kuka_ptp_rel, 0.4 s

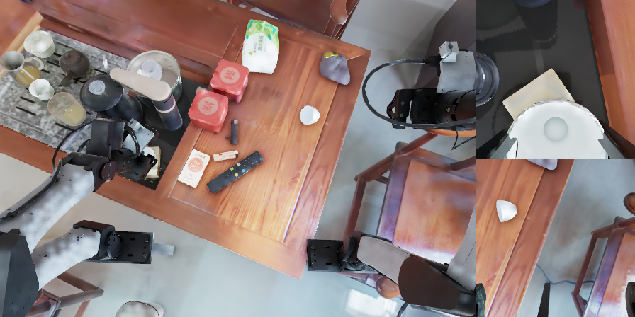R joints -12 77 99 -85 -5 -12, 273 -353 316, 47 -1 -88, 2 -100 2, 98. L joints -8 70 26 -21 9 19, 244 248 33, 40 -22 -89, -49 -87 0, 53. Camera -6 -11 819, 31 0 -95, 4 -100 1

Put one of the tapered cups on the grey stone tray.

L: PTP_REL {A1 0.36, A2 -2.53, A3 4.80, A4 -7.52, A5 0.09, A6 0.22}
L: GRIP(49.6)
